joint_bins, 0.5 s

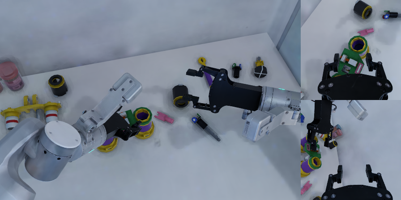R joints 71 60 -92 -78 16 -44 3, 549 -169 220, 50 86 -8, 47 -20 86, 49. L joints -61 27 67 -88 -48 49 -4, 563 -25 120, 53 -52 -67, -79 -59 -17, 53. Camera 205 -3 744, 53 -12 -84, -21 -98 0

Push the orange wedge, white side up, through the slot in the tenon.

128 128 128 128 128 128 128 182 67 105 180 205 151 106 6 196
